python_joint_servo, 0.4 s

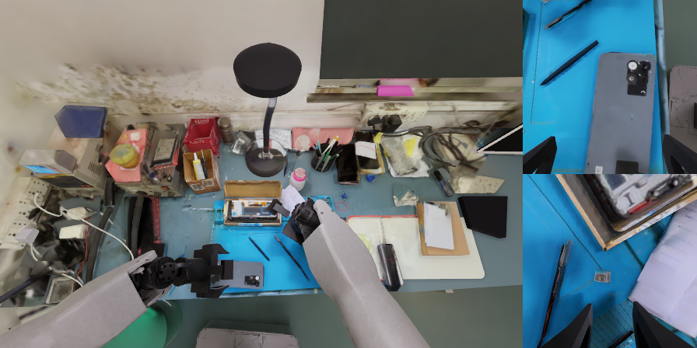R joints -25 -21 40 67 34 -49 63, 593 -147 70, 5 8 -100, 88 -48 1, 32. L joints 27 42 -66 -90 10 24 37, 456 57 97, 8 -56 -82, -99 -10 -2, 84. Torso joints -116. Base. Head 0 63. Camera 456 -52 760, 43 3 -90, 7 -100 0
right.servo_j([-0.436, -0.367, 0.696, 1.171, 0.595, -0.861, 1.093])
right.gripper.move(0.032)
left.servo_j([0.463, 0.734, -1.158, -1.575, 0.181, 0.413, 0.642])
left.gripper.move(0.084)
torso.move(-0.116)
base.move(0.000, 0.000, 0.000)
head.move(0.000, 1.092)

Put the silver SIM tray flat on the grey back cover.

right.servo_j([-0.407, -0.319, 0.647, 1.108, 0.606, -0.835, 1.045])
left.servo_j([0.310, 0.920, -0.980, -1.678, 0.357, 0.452, 0.499])
left.gripper.move(0.085)
